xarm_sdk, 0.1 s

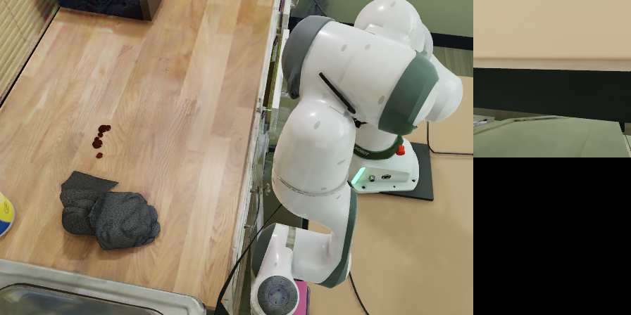R 188 361 -215, 0 -29 -96, -7 96 -29, 88. Camera 220 649 852, 9 -53 -84, -99 -16 0
arm.set_servo_cartesian([187.9, 361.3, -215.2, -163.3, -0.8, -176.3])
arm.set_gripper_position(850)

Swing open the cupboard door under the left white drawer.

arm.set_servo_cartesian([166.3, 350.2, -212.6, -162.3, -3.7, -177.3])
